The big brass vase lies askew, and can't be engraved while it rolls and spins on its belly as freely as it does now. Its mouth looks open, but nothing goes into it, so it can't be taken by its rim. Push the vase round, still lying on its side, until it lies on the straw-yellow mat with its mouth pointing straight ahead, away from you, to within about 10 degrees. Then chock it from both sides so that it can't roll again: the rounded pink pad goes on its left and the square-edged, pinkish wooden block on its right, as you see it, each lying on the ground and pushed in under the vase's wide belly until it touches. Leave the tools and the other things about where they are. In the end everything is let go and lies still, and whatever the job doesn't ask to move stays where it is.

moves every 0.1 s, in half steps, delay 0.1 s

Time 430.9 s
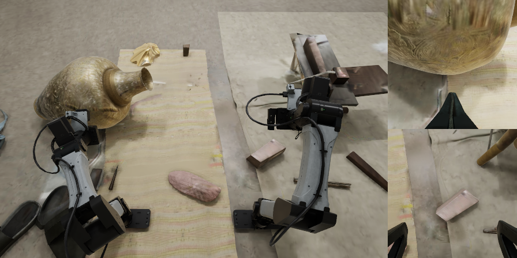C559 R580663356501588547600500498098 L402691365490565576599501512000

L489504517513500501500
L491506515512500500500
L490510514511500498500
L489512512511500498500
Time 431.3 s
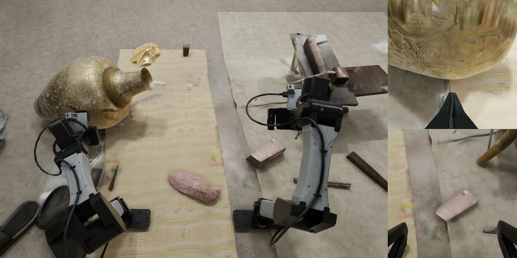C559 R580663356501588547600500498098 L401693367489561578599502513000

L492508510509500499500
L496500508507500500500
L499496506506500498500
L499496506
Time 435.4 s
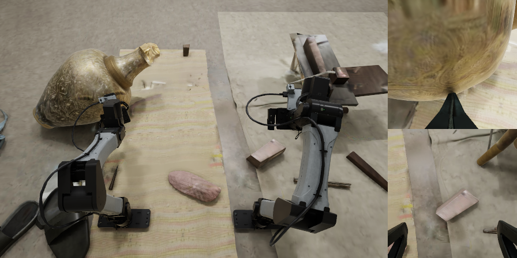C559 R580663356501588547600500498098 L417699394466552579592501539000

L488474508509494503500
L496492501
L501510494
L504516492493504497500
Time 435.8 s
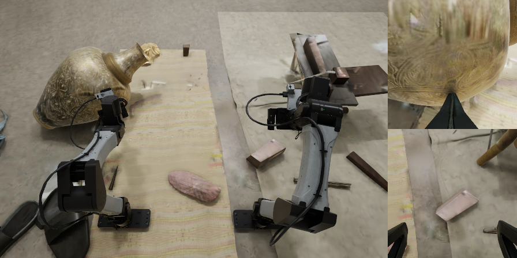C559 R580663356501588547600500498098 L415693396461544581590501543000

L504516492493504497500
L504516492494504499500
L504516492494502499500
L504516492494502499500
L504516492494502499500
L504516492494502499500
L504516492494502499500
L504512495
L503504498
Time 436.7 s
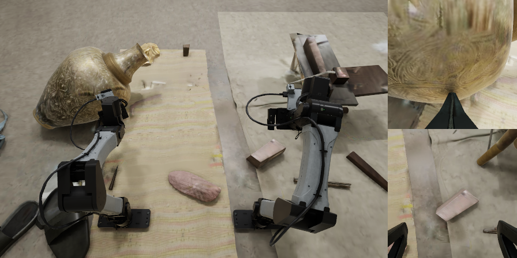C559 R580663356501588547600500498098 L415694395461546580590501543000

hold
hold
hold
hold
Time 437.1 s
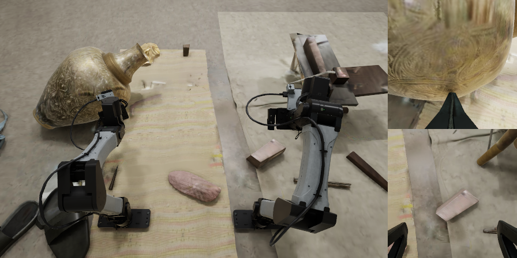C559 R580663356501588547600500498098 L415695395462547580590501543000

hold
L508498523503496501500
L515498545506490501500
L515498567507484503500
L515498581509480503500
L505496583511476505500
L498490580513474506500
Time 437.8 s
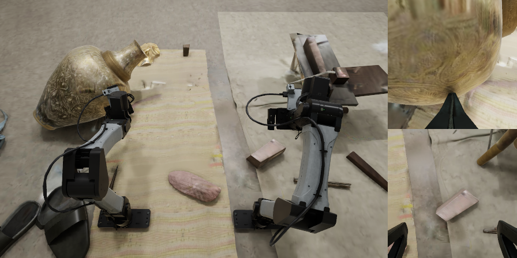C559 R580663356501588547600500498098 L419697404458547578589502546000

L494486581516472506500
L490490579514472507500
L487494578515474509500
L483500576514476510500
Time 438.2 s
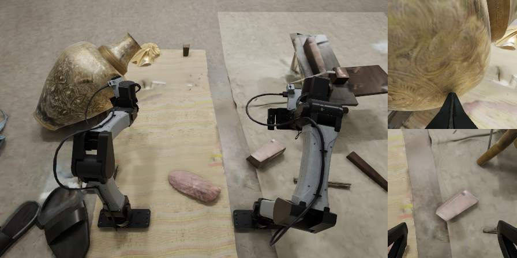C559 R580663356501588547600500498098 L419696416449542575583502555000

L479504574514478510500
L475504574515478512500
L466502573516476513500
L461502571517476515500
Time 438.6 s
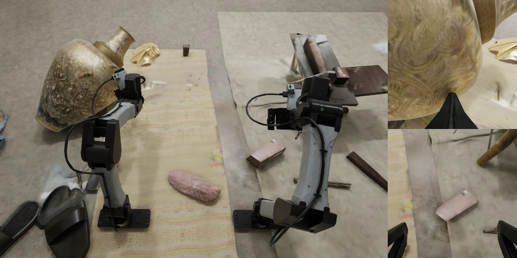C559 R580663356501588547600500498098 L418696428443535574579501561000

L456504567515476516500
L449504565517476518500
L444504561514476517500
L443506555514476517500
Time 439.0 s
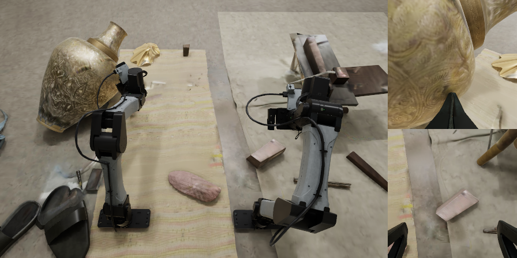C559 R580663356501588547600500498098 L415696439436526572574500567000

L452510536507480514500
L457514529506482513500
L458518523503484512500
L456518524502484511500
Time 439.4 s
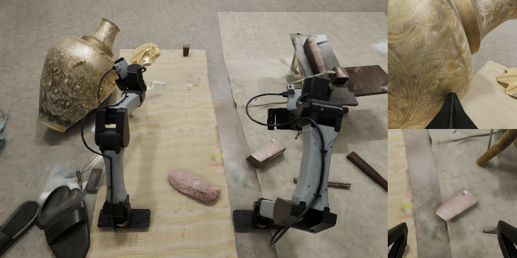C559 R580663356501588547600500498098 L411695446430518569571500571000

L458518516501486509500
L457520511500484507500
L458520509500484507500
L456520510500484507500
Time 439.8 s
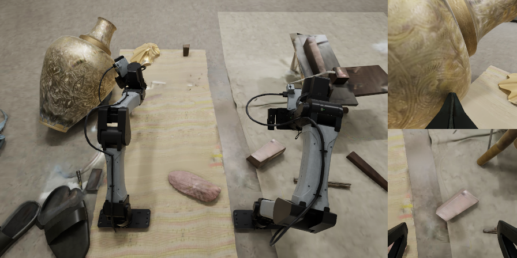C559 R580663356501588547600500498098 L410694449429514569569500572000

L454522511500484507500
L453524509500484507500
L455524508500484507500
L458526501499486506500
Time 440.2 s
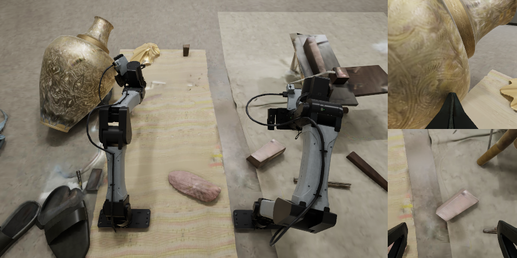C559 R580663356501588547600500498098 L408694452427512568568500573000

L460528498498486504500
L463528495498486504500
L463528495498486504500
L463528495497486502500
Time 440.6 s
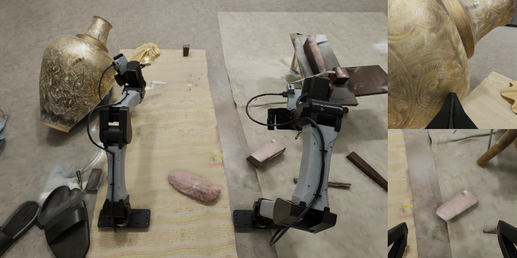C559 R580663356501588547600500498098 L408694453427511567568500574000

L463528495497486502500
L467528493495488503500
L471528488494490502500
L475524488492492503500
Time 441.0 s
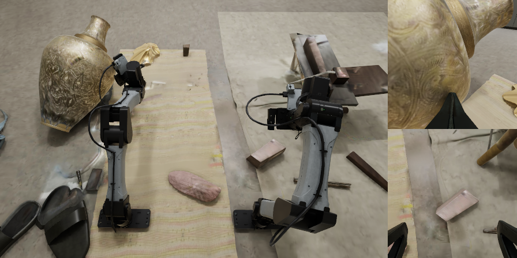C559 R580663356501588547600500498098 L406695453425509566566499575000

L482518490494494502500
L491514494496496501500
L502512496
L514510503
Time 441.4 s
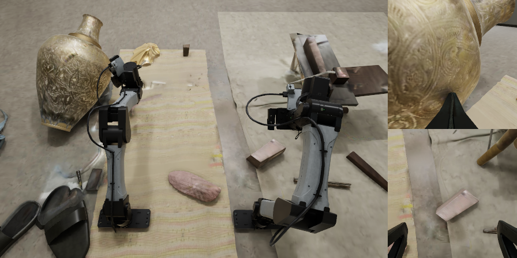C559 R580663356501588547600500498098 L400696451421509561561501579000

L528504510499510498500
L539496515501512497500
L533496514502512499500
L528494513502510499500
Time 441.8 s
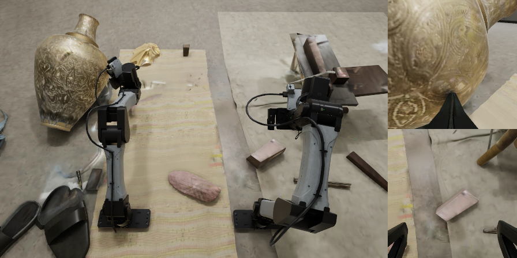C559 R580663356501588547600500498098 L398698450419510558559503581000

L524492511503508498500
L514490507503506498500
L505492504
L498490501
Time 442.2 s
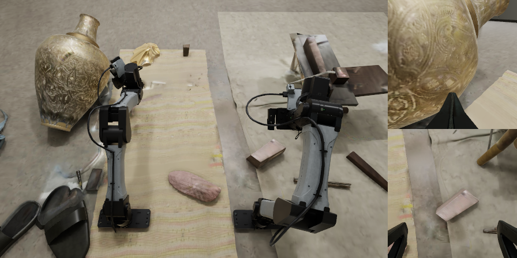C559 R580663356501588547600500498098 L402698451422511562562503578000

L497490499
L496490498
L496490498
L497490499
L499490498
L500490500
L500490500
L500490500
L501480473504504495500
L501472444503506491500
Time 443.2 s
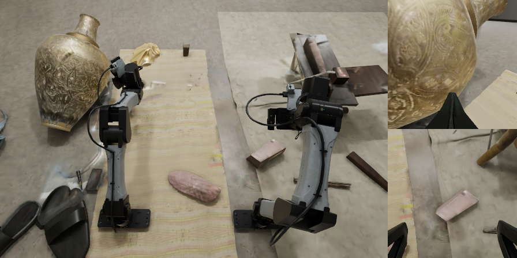C559 R580663356501588547600500498098 L402699451423512562563503578000

L503458421506508487500
L505430420516510485500
L504422423519510482500
L501432422518510481500
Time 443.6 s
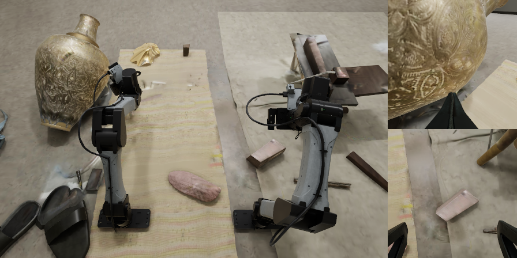C559 R580663356501588547600500498098 L404697439426518565566502575000

L497448423514510481500
L490458420511510481500
L488466420510510482500
L476468420507510481500
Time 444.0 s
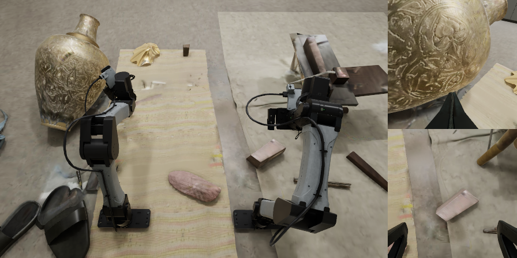C559 R580663356501588547600500498098 L404689426432521570570491571000

L470470422506512480500
L464474423506512480500
L455480429505514478500
L451488437505516478500
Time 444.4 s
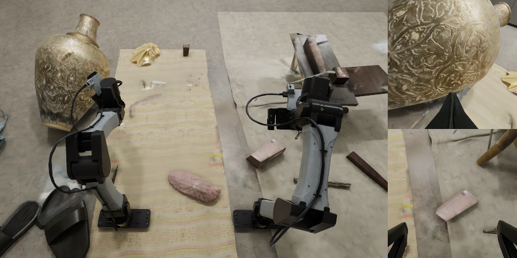C559 R580663356501588547600500498098 L398683413437525574571481567000

L446494440503518479500
L466502460501514483500
L468502466500516486500
L462502468501518483500
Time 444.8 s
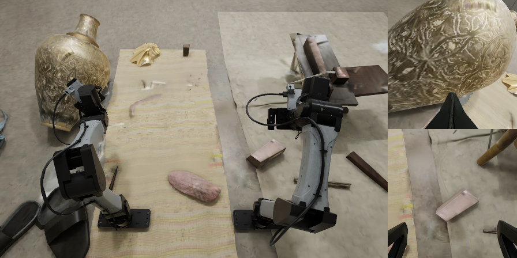C559 R580663356501588547600500498098 L388680403442528576571473564000

L445502457502518482500
L455498465503512486500
L461498470503516486500
L461500473502520484500
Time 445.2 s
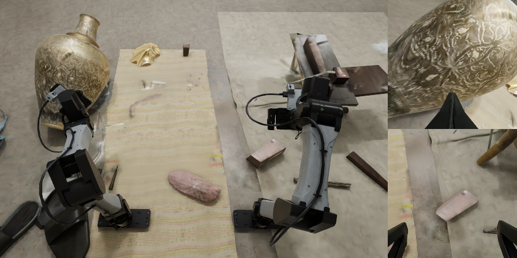C559 R580663356501588547600500498098 L378680397447532579571466561000

L444498465502520482500
L454490473504514488500
L458482487507518488500
L455482496508520487500
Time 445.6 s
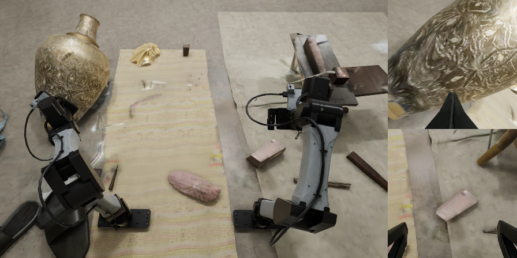C559 R580663356501588547600500498098 L369682390454537581570459559000

L433488494509522485500
L443502494505516489500
L449516503503518486500
L447520511503522483500
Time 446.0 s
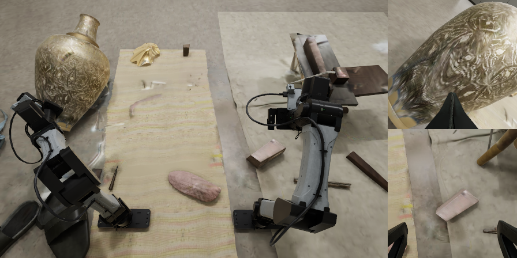C559 R580663356501588547600500498098 L358680388461536584570452553000

L434516517505524482500
L420520512505520482500
L426526518504522481500
L434530527506524480500
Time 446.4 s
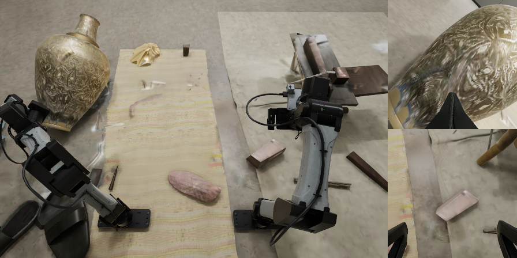C559 R580663356501588547600500498098 L346683389470538588568444547000

L433534530506522480500
L435538529506522480500
L434538527505520478500
L435542529505520478500
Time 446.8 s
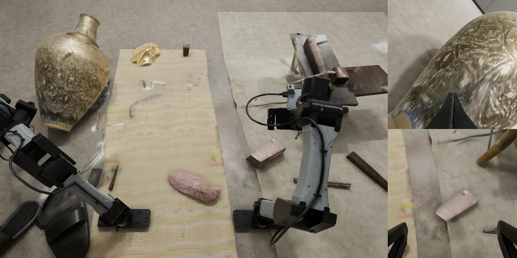C559 R580663356501588547600500498098 L333687394482538591565436540000

L435546529503520476500
L438550526502520474500
L464544514501516480500
L486554514500514478500
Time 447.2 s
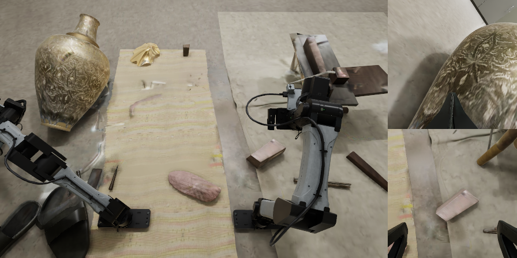C559 R580663356501588547600500498098 L320691400491536593562429533000

L499556517500512481500
L493552526502512484500
L496548519501510487500
L504546517501508487500
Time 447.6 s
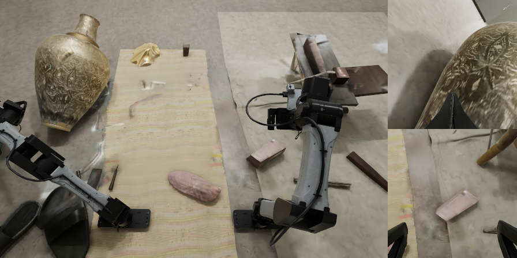C559 R580663356501588547600500498098 L318696402498536593559425531000

L508542516502508489500
L507536517502508492500
L505536518503508493500
L506536520503508493500
